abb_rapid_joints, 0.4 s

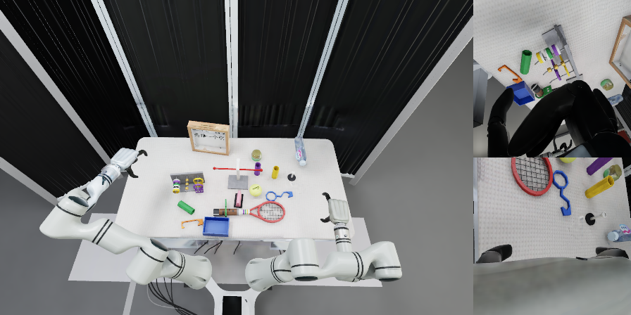R joints 2 -64 3 -96 -86 86 -8, 312 -415 152, 43 50 -75, 89 -6 46, 104, tips -23 67 132, -30 160 133, -29 87 77, -41 86 60, -60 81 54. L joints -35 -33 1 -86 97 55 -36, 431 417 286, 8 -51 -86, 93 -26 25, 95, tips 24 71 132, 41 154 140, 36 84 80, 49 85 63, 64 81 53. Camera -173 -37 1255, 56 2 -83, 3 -100 -1
T_ROB_R: MoveAbsJ [1.7,-64.4,2.5,-95.8,-85.8,86.4,-7.6], vmax, fine, tool0;
T_ROB_R: g_MoveTo 104.0;
T_ROB_R: Set_thumb [-22.5,67.5,132.4];
T_ROB_R: Set_index [-30.0,160.3,133.4];
T_ROB_R: Set_middle [-28.6,87.0,77.4];
T_ROB_R: Set_ring [-40.8,85.8,59.8];
T_ROB_R: Set_little [-59.9,81.0,54.4];
T_ROB_L: MoveAbsJ [-35.4,-32.8,0.8,-86.0,96.7,55.0,-36.1], vmax, fine, tool0;
T_ROB_L: g_MoveTo 95.1;
T_ROB_L: Set_thumb [23.9,71.3,132.4];
T_ROB_L: Set_index [41.3,153.7,140.3];
T_ROB_L: Set_middle [35.6,84.3,80.4];
T_ROB_L: Set_ring [48.5,85.4,63.3];
T_ROB_L: Set_little [64.1,81.0,53.2];

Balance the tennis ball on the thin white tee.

T_ROB_R: MoveAbsJ [5.3,-65.7,2.4,-100.5,-86.4,83.9,-19.1], vmax, fine, tool0;
T_ROB_L: MoveAbsJ [-35.4,-32.8,0.9,-86.1,96.6,54.9,-36.0], vmax, fine, tool0;
T_ROB_L: g_MoveTo 92.4;
